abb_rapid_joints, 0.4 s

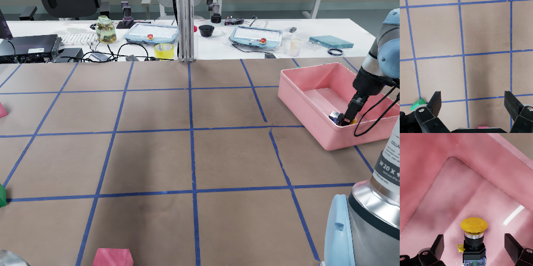R joints 62 -70 114 -136 -87 104, 534 -491 35, 3 4 -100, -74 67 0, 87. L joints -90 -89 -86 -90 88 4, 503 231 382, 7 -3 -100, -6 -100 3, 87. Camera -95 15 556, 75 -5 -66, -6 -100 1
T_ROB_R: MoveAbsJ [61.5,-70.4,114.5,-135.9,-86.6,103.8], vmax, fine, tool0;
T_ROB_R: g_MoveTo 86.8;
T_ROB_L: MoveAbsJ [-90.1,-88.6,-86.2,-89.8,88.0,3.7], vmax, fine, tool0;
T_ROB_L: g_MoveTo 87.5;

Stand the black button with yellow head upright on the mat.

T_ROB_R: MoveAbsJ [61.5,-69.8,114.7,-136.8,-86.6,103.8], vmax, fine, tool0;
T_ROB_R: g_MoveTo 47.2;
